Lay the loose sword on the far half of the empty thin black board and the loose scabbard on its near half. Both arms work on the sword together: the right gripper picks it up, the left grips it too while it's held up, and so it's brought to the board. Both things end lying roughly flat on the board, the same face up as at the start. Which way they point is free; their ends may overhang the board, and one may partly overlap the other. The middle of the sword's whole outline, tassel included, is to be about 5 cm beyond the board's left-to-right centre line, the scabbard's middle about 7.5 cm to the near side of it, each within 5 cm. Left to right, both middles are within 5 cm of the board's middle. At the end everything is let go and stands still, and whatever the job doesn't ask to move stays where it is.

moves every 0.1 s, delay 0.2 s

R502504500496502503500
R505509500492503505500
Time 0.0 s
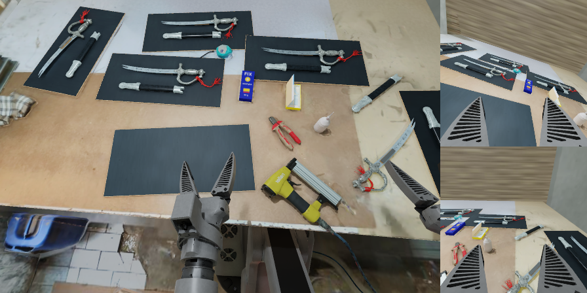C568 R622630293503537593600499498119e598590132 L492630297502537593595471509119e502589133

R508510502490505508489
R508511503489506510490
R507511504489506510488e520560549
R506511506489507510493e529563562
R505518504488507510487e513559575
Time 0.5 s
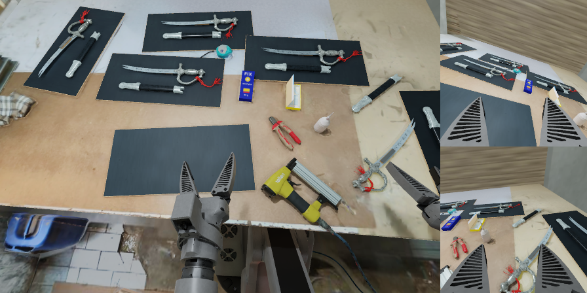C568 R625636292504552585599511489106e596604143 L492630297502537593595471509119e502589133

R504522504487509510491e517551573
R502525504489512510485e507532553
R504530502489515509490e495519538
R502534500491517507486e482504514
R497531500494517506491e479493494
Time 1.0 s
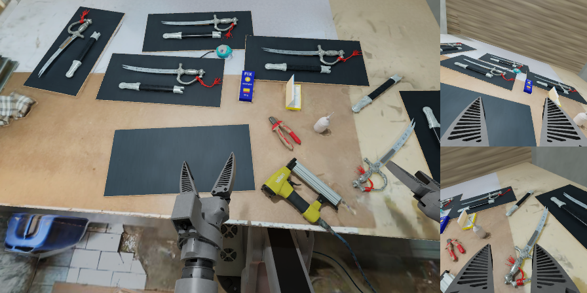C568 R627645292506565575593523472081e602622163 L492630297502537593595471509119e502589133

R499520498496512503500
R500516497497509501493
R498514498499509500493e492490485
R498514497499508500500e491489485
R498512496499506500500
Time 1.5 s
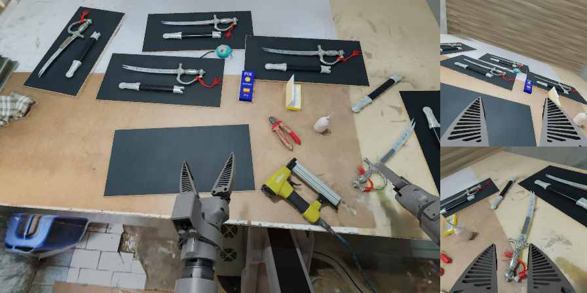C568 R626656293518572567583526450063e594620164 L492630297502537593595471509119e502589133

R498510498499505500495
R499508498499504500495e485494499
R500507498499503499500e482493500
R497507498499503500500
R497508498499503500500
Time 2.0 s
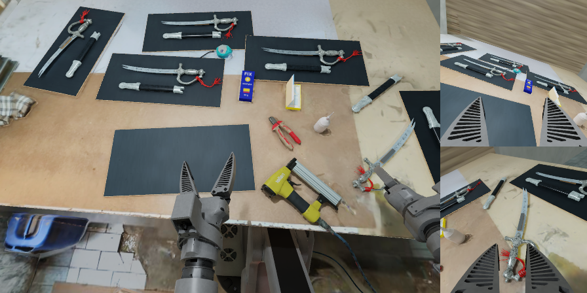C568 R625660293525572565578525442056e589617160 L492630297502537593595471509119e502589133

R499507498499504500500
R500505497e489495500
R500503498e490496500
R498502498
hold
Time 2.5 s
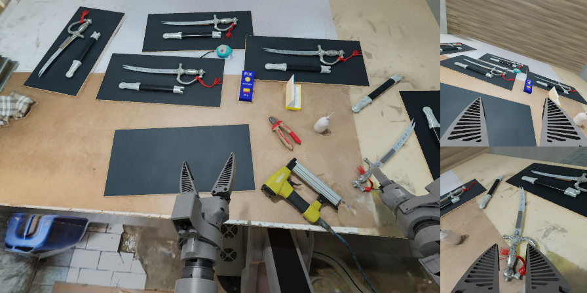C568 R625663292529572563575524438056e585615160 L492630297502537593595471509119e502589133

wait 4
R501512505500500500493
R502524511500500500493
R504526512500500499491
R504522512500500499495
R504517509500500500491
